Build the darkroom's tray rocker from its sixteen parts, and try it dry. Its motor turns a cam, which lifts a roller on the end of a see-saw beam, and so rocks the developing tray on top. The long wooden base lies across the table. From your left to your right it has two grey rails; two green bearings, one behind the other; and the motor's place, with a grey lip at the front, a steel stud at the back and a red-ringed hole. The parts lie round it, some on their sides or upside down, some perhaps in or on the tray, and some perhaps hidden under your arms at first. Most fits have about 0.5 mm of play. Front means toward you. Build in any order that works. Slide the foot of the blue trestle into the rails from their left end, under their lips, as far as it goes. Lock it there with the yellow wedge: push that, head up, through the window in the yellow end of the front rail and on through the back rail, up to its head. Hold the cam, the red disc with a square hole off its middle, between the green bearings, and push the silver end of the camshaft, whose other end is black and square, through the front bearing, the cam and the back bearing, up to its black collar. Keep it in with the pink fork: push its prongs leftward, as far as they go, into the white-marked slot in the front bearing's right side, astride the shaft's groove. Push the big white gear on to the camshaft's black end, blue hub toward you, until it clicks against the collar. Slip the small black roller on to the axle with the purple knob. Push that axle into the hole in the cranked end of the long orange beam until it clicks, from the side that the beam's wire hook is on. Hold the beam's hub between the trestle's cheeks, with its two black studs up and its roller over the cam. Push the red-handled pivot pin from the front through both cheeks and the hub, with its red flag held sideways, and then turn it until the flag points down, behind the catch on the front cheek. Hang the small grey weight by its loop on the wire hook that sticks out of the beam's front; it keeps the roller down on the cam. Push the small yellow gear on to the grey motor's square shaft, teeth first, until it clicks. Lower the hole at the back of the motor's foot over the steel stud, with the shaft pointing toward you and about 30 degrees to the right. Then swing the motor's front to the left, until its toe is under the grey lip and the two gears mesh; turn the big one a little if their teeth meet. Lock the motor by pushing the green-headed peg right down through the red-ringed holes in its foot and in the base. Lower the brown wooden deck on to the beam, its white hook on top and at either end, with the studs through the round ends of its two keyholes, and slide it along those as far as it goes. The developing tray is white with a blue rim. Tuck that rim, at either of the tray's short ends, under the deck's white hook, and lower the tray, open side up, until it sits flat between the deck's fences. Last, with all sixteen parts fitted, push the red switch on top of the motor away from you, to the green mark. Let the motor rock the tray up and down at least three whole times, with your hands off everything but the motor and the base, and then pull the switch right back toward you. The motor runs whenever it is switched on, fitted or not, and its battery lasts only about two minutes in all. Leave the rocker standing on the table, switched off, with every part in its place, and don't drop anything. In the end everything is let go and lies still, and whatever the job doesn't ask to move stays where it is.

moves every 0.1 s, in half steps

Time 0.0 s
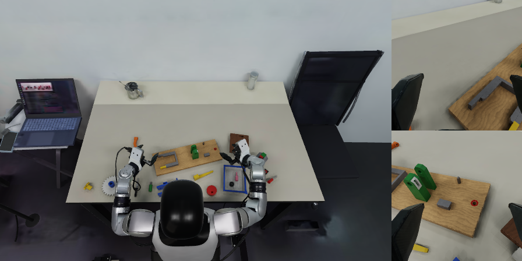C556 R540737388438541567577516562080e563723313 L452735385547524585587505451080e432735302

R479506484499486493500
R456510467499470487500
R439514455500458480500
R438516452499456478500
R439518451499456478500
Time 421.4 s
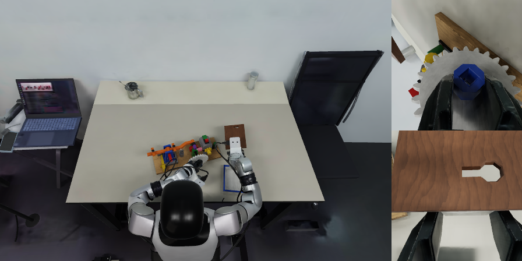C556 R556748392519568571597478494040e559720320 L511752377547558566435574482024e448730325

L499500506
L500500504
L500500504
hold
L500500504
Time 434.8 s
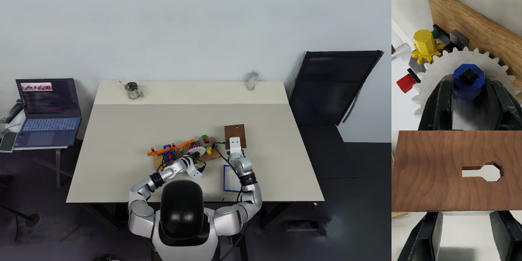C556 R556748392519568571597478494040e560721320 L508752387545561565432571481024e449726330

L490492513503494499490
L488492512503494499490
L490492513503494499490
L490492513503494499490
L488492512503494499490
L490492513503494499490
L488492512503494499490
R491484496512494488490 L495496506501496498490
R481468494521488477490 L503500499501500498490
R473458492528484467490 L500500500500500500518
R475454493530484463490 L499500502500498500518
R474458490530484463490 L489488486500500500514
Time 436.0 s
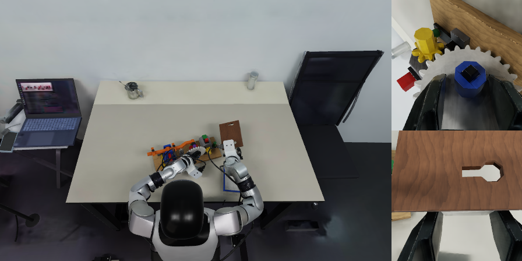C556 R552742391522554581593464498040e561722317 L508752387545560566432571481038e449726330

R474458490530484463490 L479476469
R472460489531484466490 L476464456
R474462490531484466490 L485460450
R473466488529484465490 L490454449489510486500
R472466489530484463490 L488450453477512474500
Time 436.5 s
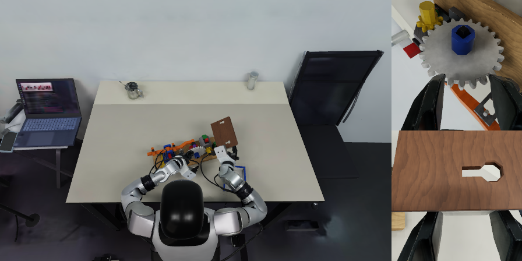C556 R545733389522527594580439499040e563722313 L498743383542560568435572477040e440724327

R473468488530484463490 L487450457466514467500
R473468488532484464490 L489450456465516465500
R472470485531484466490 L488448457466516463500
R471472487531484466490 L487446457466514463500
R472474485530484463490 L487444457466514463500
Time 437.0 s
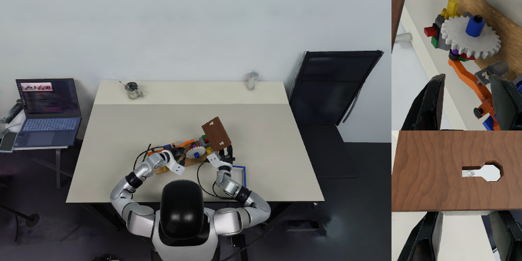C556 R539726386513500599562422492040e565720312 L490731378558562554453579461040e431720324

R472476485530484463490 L487444457466516463500
R471472487532482464490 L484444458466516463500
R471474487531482466490 L481444460467514461500
R471478487530484463490 L480442462467512461500
R472480485530484463490 L480442462469512462500
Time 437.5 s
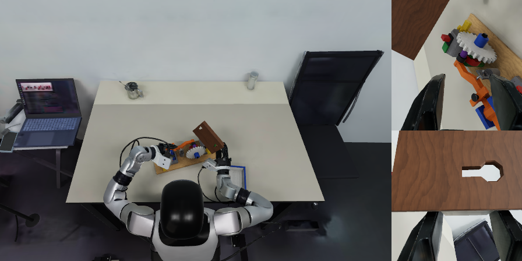C556 R533721384498480598544412483040e566718312 L483719373572557539469578446040e427716321

R472482485530484463490 L477440463469512462500
R472482485532484464490 L476440465469512462500
R470486484532484464490 L491448472469510462500
R472486485530484463490 L507458475470510464500e494488499
R472488483530484463490 L515476482480510476500e495490498
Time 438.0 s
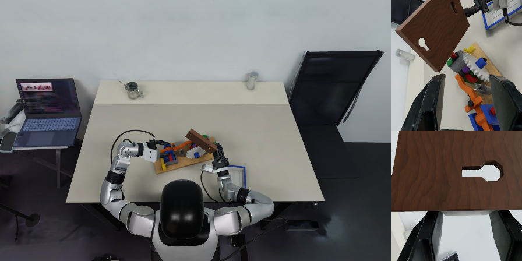C556 R525716381476460589522409465040e567715314 L478707368586544525486569429040e424713320

R472490483530484463490 L513490486491508487500
R472494483530484463490 L513502491495508491500
R472494485529484465490 L510502492498506495500
R483498490520490476490 L511502490498506495500
R484500491517490477490 L511502490498506495500
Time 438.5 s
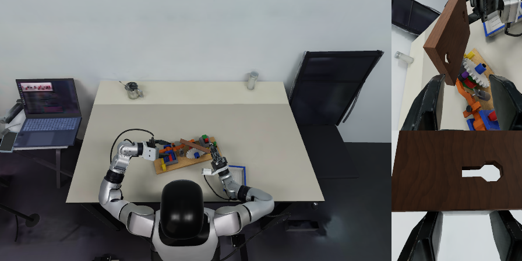C556 R519713379457452576507414450040e567713316 L479706367588541523488567427040e424712320

R487500490517490477490 L509502491500506496500
R484498491520490476490 L506502496
R492502494514494484490
R492502494513496486490 Le495490498
R490502493515494482490 Le493490497
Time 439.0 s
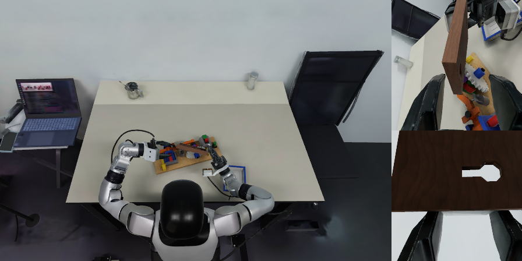C556 R516713377446450568500419441040e567712317 L480706366589540521487567427040e424712319

R484500491518492480490
R490502493515492482490
R495504496508496488490
R501506498502500495490
R503504499
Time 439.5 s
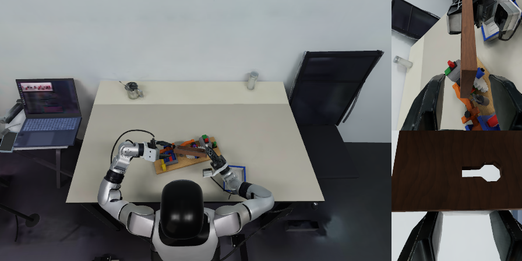C556 R514712376438451562496424435040e566711318 L480706366589540521487568427040e423712319

R504502502
R504502502
R504504502
R504504502
hold
hold
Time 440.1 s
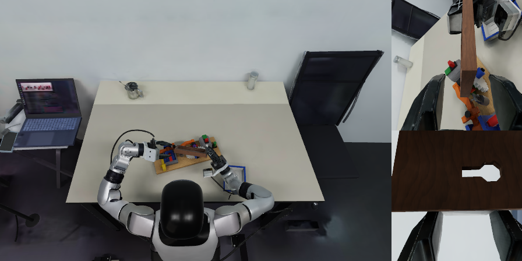C556 R515713376439451562495424435040e566711318 L480706366589540521487568427040e423712319

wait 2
L522502495
L546508490498502499500
L560514490
L554516496497502501500
L542518499
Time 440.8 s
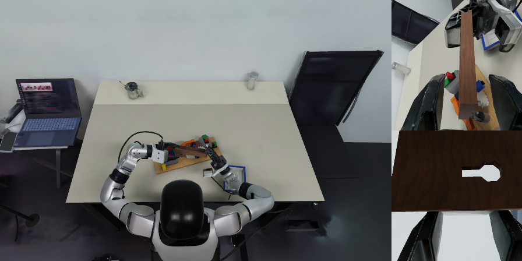C556 R515713376439451562495424435040e566711318 L489707365590539519487567427040e425712322

L534516502
L527516503
L523514504
L518512504
L514508504
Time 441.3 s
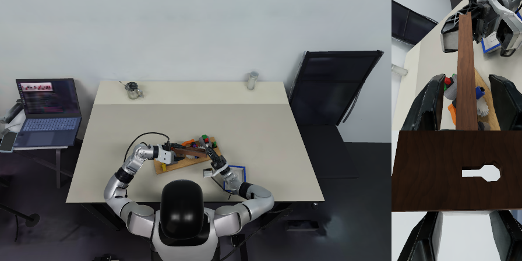C556 R515713376439451562495424435040e566711318 L494710366590539519487566426040e427714324

L514506504
L515506505
L515508505
L512508503
L505506502
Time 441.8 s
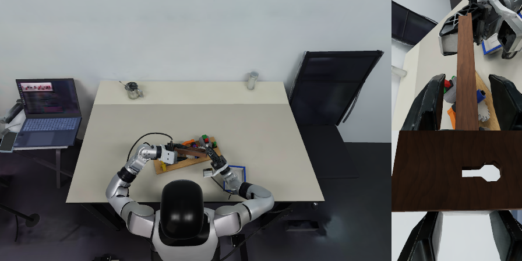C556 R515713376439451562495424435040e566711318 L496711366590539519487566426040e429714325

L504502502
L502500501500500500460
L502500501500500500460
L502500501500500500474
L502502501499502502485
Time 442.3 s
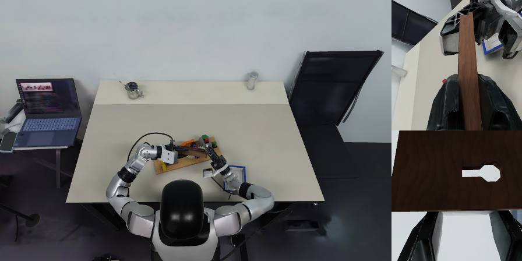C556 R515713376439451562495424435040e566711318 L497711366590539519487566426016e429714325

L502502501499502502485
L500502500500500500485
L501502498
hold
hold
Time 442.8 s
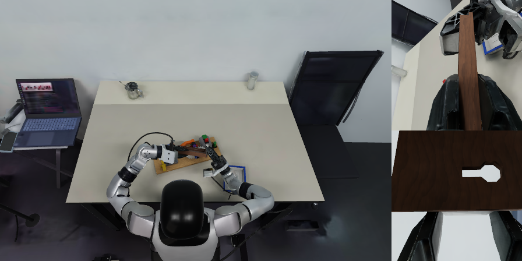C556 R515713376439451562495424435040e566711318 L497711366590539519487566426016e429714325

hold
R499500502
R501500503499502502490
R503500503499502502516
R501500503500502500516
R501500503500502500514
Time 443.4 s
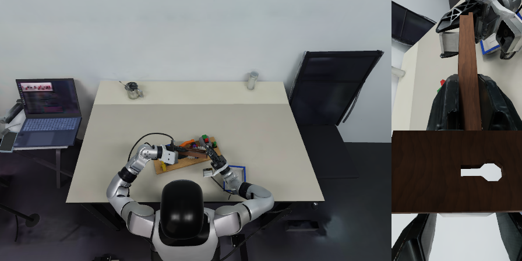C556 R515713376439451562495424435053e566711318 L497712366590540518486566426016e429714325

L498496504
R503502503 L498496504
L498496504
L498496504
R514512489
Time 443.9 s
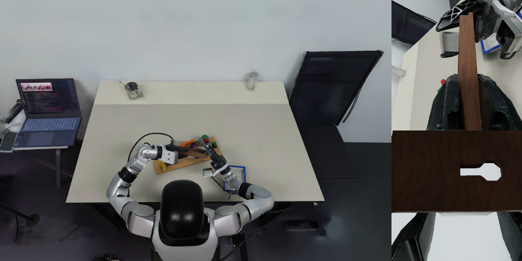C556 R515713376439451562495424435054e567711318 L497712366590540519486566426016e429715325

R526522477
R535528465 L483506508516494503490
R535526465 L467516516531488505490
R502516481487494490505 L457524518541484507490
R470502499477492479505 L457520518543486506490
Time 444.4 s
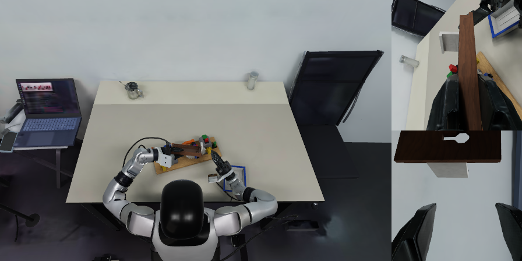C556 R520717372438455564492422438057e569710314 L491715369587538532490576436016e426717320

R444496508469488471500 L457518518546486505490
R439498508467488470500 L454518519545484507490
R439500508466488469500 L453518521545482507490
R440500506464488468500 L453516521545484507490
R442502507464488468500 L454518519543484506490
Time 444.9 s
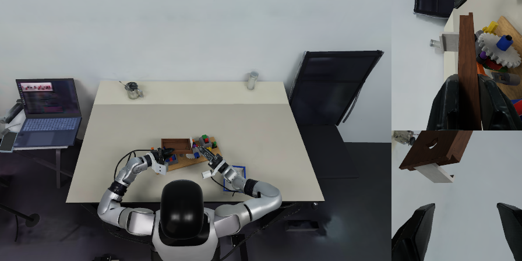C556 R507714375426485565477414455059e570699317 L481720374579528554493593463016e423720310

R444504508464488468500 L452520520543484506490
R445502510466490469500 L452520520543482506490
R445498510466490469500 L452522518543482506490
R447498511466490469500 L455538517541484507490
R447498511464490468500 L456556515536486508490
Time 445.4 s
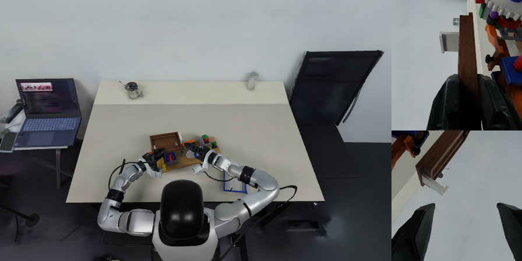C556 R494712377420516558461412471059e567693323 L471725378571512570492599490016e423724304

R452498514466492469500 L472544509522492505490
R452496514466492469500 L488526501509496504490
R453494516466494469500 L499506497
R453492516466494469500 L502502496
R476494513477498483500
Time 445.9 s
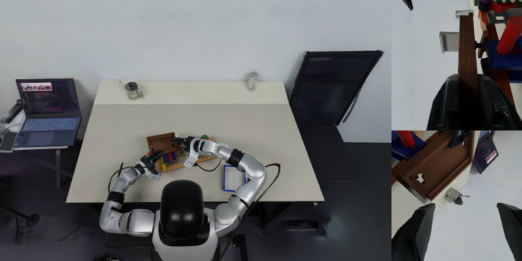C556 R481711379425550543441420488059e554685334 L467731379568508573489599499016e424726303

R483496514479500484500
R481496513479500484500
R472490514480496482500
R486492511487500490500
R492492512490502493500
